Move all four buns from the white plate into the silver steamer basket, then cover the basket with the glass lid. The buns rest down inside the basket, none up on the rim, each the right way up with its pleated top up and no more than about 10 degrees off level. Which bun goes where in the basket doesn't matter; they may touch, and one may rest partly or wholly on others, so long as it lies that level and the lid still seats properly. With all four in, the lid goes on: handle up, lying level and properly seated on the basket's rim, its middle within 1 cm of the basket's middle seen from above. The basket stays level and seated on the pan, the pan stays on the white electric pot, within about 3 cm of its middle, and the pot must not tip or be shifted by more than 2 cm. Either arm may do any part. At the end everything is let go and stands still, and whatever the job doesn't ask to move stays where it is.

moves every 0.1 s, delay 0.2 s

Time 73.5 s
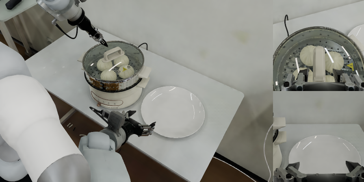C550 R511688377549550571582500443090e497596255 L465661453541587528557500418049e353571464

done
